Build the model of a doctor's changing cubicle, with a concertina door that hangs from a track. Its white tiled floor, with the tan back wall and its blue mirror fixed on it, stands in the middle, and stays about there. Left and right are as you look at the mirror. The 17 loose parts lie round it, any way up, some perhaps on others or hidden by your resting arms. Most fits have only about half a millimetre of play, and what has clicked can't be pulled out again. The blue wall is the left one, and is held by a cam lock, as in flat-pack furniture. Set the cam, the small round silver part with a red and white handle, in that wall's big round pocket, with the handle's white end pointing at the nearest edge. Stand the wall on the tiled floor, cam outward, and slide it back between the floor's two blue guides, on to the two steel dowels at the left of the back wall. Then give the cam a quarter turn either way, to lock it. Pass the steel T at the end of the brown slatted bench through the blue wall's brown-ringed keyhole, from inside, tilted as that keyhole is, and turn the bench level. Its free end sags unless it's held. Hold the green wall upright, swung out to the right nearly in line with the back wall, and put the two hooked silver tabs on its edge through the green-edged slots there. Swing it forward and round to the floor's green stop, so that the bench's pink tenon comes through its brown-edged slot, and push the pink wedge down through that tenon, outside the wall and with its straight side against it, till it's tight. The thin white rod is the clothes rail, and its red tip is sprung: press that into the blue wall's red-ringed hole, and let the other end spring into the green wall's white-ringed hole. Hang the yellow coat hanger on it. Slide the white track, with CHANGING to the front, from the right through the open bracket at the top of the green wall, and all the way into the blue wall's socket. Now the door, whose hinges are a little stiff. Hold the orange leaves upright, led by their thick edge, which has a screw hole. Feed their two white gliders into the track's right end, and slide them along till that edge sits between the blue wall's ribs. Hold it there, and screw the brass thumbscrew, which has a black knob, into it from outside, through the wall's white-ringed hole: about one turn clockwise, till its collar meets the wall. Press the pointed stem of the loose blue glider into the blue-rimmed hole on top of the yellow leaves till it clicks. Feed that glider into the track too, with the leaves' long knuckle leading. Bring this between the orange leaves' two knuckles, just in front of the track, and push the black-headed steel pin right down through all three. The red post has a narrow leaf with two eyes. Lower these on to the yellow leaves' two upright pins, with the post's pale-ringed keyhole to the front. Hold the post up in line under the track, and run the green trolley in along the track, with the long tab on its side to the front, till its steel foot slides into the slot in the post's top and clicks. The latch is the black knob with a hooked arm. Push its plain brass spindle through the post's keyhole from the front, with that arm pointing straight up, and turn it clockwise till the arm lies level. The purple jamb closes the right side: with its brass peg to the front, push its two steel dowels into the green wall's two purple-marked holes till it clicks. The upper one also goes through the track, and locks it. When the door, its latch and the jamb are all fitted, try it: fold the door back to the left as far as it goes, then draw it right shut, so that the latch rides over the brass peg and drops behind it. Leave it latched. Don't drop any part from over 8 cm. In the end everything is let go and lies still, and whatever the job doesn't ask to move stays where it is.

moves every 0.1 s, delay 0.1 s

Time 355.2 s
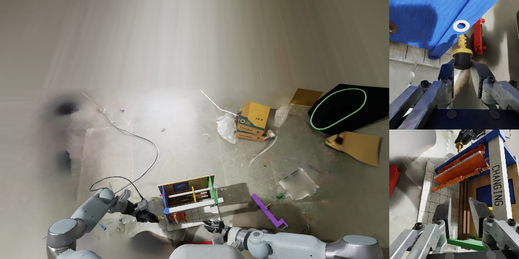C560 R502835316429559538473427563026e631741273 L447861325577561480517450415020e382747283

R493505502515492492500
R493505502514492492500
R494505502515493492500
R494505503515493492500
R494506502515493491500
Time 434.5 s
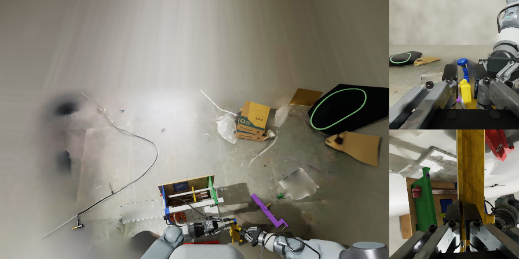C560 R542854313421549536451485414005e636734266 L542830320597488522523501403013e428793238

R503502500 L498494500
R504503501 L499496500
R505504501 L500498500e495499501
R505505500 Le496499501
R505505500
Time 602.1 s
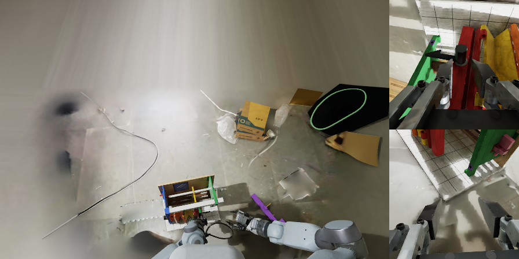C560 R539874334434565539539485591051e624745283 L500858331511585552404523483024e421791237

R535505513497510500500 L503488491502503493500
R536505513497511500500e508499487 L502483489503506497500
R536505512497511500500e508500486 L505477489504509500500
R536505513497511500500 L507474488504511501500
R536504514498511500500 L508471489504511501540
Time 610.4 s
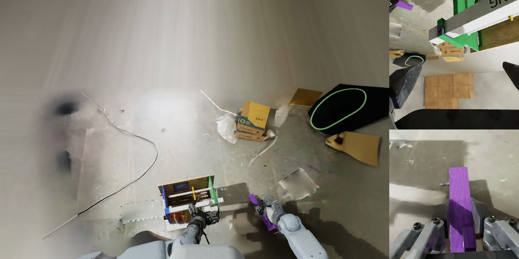C560 R574882353469580551593515533028e618770242 L511814337534559573410497544100e399777261

R478494494489513506490
R478494495489513506490
R480495494488514506490
R479493495488514506490e494505506
R480493495488513506490e497503510
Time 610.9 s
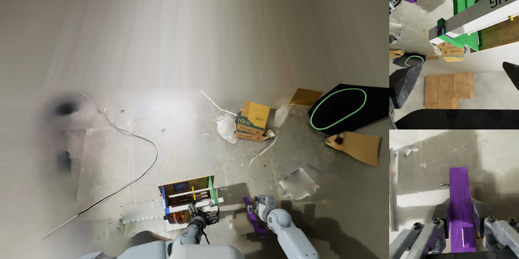C560 R564880349471587539595531502028e612775241 L511814337534559573410497544100e399777261

R480494495488512505490
R479494495488513505490
R478493495488513506490e492506509
R481494496488512506490e496503512
R482495496488512506490
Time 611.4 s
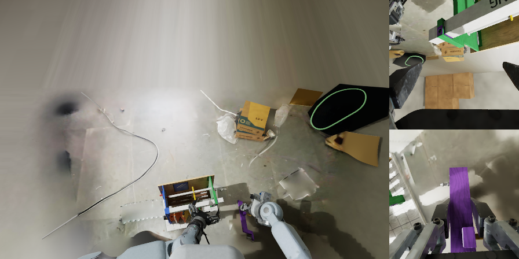C560 R554878345469592525589537473028e608778245 L511814337534559573410497544100e399777261

R481495495488513506490
R482496494488513506490e496502512
R482495496488513507490e502497517
R486497494487512505490
R484497493487512505490
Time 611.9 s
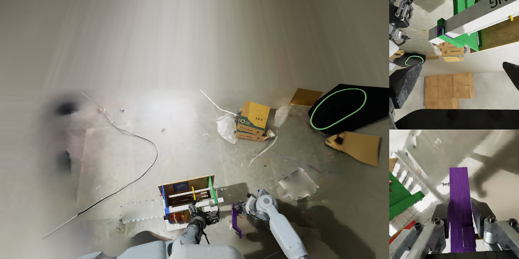C560 R545876341462592512574538445028e605780250 L511814337534559573410497544100e399777261

R481496494487513507490e498500513
R484496496487513507490e502497514
R488497494487511505490
R485497492487512506490
R482495493486512507490
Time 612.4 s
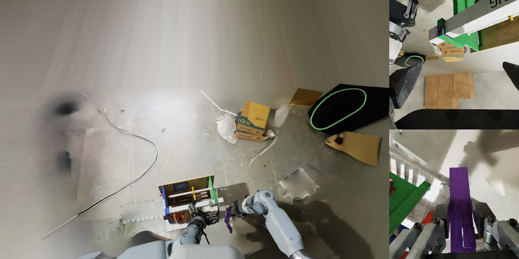C560 R535874337451587500555531422028e602781255 L511814337534559573410497544100e399777261

R485496494486512507490e492504506
R485496495487512507490e491504505
R486497494486512506490
R485499494486511507490
R488501495489510506490
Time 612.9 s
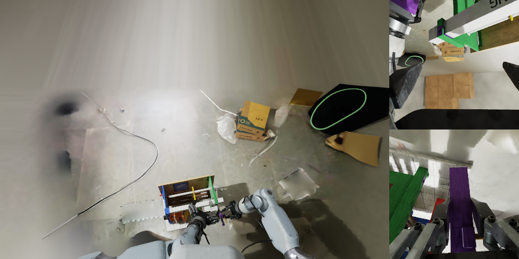C560 R526872333439578491534516407028e597784256 L511814337534559573410497544100e399777261

R492502497491508504490e484509497
R493503496493505504490e482509497
R493504497494505503490
R496505496494505503490
R495504496494504503490
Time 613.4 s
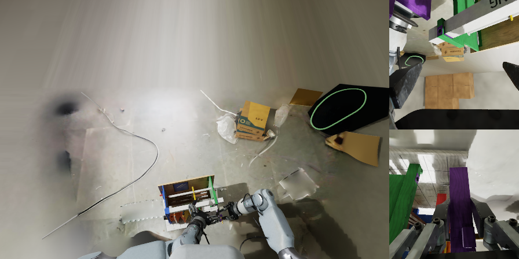C560 R522873332432573489523506403028e590788256 L511814337534559573410497544100e399777261

R495505496494504503490e485506498
R495503498496504502490e485507497
R497501500498502501490
hold
hold
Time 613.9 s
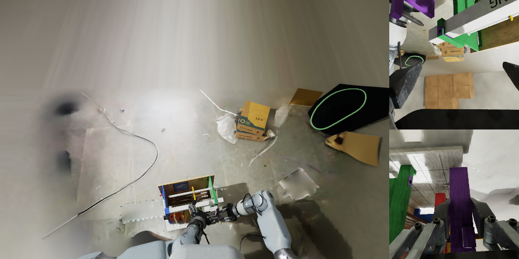C560 R520874330430570488519501402028e586789256 L511814337534559573410497544100e399777261

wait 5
R500503502
R499505504499499500490
R499505505499498500490
R498503507
R499502507
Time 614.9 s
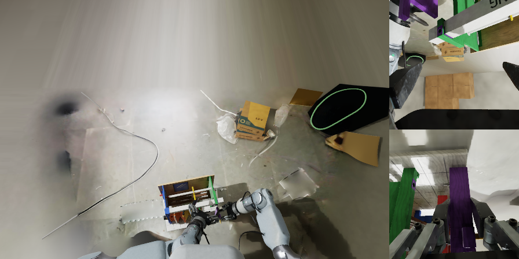C560 R520876333430570486520500402028e585789259 L511814337534559573410497544100e399777261

R498501507
R499501504
R498500504
R498501505e492501507
R498500505e492501506
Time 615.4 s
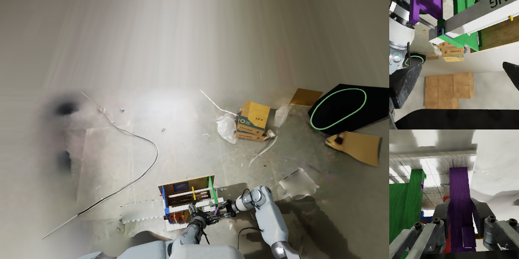C560 R520876335430570485521500402028e584789262 L511814337534559573410497544100e399777261

R499500503
hold
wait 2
R500500502
R499499505500499500490
R498500506
